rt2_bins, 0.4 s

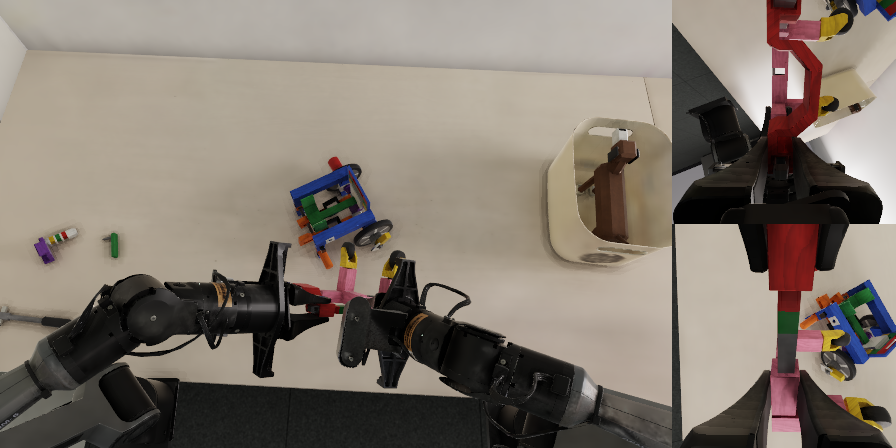R 138 -44 202, 37 40 -84, 93 -10 36, 17. L 126 29 254, 17 -77 -61, 93 -9 36, 17. Camera -3 0 878, 37 2 -93, 6 -100 0

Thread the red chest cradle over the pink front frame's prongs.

0 128 128 128 128 128 128 255 129 121 123 128 128 128 255
